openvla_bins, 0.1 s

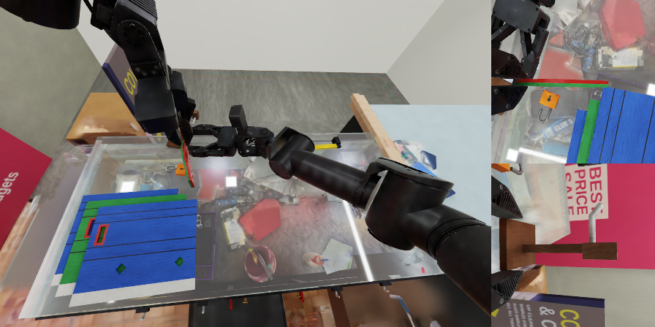R -186 -78 573, -98 -6 19, 16 -85 51, 64. L -158 -61 440, -6 51 86, -96 22 -20, 8. Camera 656, 7 -50 -86

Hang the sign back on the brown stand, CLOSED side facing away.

128 128 128 128 128 128 124 126 128 128 129 121 116 0
